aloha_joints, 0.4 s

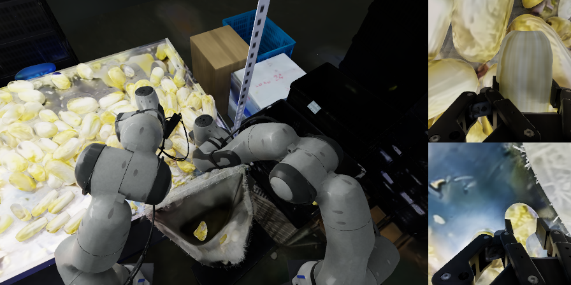R joints 32 41 9 -100 -10 140 -36, 514 56 17, 0 0 -100, -99 13 0, 33. L joints -49 33 43 -113 -32 134 -51, 602 275 86, -1 0 -100, -90 44 0, 57. Camera -85 31 1121, 55 -1 -84, -2 -100 0
[-0.862, 0.583, 0.748, -1.969, -0.550, 2.334, -0.894, 0.65, 0.550, 0.709, 0.150, -1.745, -0.167, 2.438, -0.630, 0.38]

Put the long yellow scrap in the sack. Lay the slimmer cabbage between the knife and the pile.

[-1.017, 0.312, 0.924, -2.128, -0.342, 2.291, -1.108, 0.19, 0.605, 0.469, 0.145, -1.906, -0.101, 2.363, -0.313, 0.00]
